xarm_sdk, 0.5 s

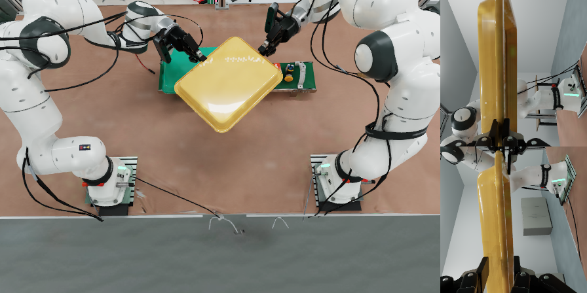R 389 -143 349, -70 71 1, -3 -2 -100, 32. L 366 74 344, -72 -69 9, -6 -6 -100, 8. Camera -178 14 1068, 27 0 -96, -1 -100 -1
right.set_servo_cartesian([388.5, -142.6, 348.8, -89.6, 2.3, 44.6])
right.set_gripper_position(303)
left.set_servo_cartesian([365.6, 74.2, 343.7, -84.9, 0.1, 133.5])
left.set_gripper_position(79)

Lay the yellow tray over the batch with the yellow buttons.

right.set_servo_cartesian([383.7, -139.3, 347.1, -90.5, 0.5, 43.6])
right.set_gripper_position(306)
left.set_gripper_position(0)
